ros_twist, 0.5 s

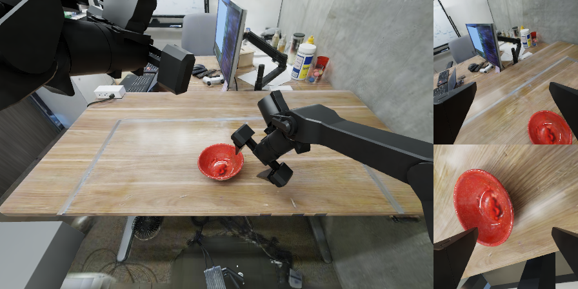R 405 -68 114, 28 35 -90, -59 -67 -44, 86. L 439 119 422, 86 -40 -32, -48 -84 -25, 86. Camera 76 27 544, 69 0 -72, -1 -100 -1

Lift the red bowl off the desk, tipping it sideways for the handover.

right_twist: {linear: {x: 0.013, y: 0.020, z: -0.051}, angular: {x: -0.01, y: 0.00, z: 0.00}}
right_gripper: {position: 0.048}
left_twist: {linear: {x: 0.000, y: 0.000, z: 0.000}, angular: {x: 0.00, y: 0.00, z: 0.00}}
left_gripper: {position: 0.086}
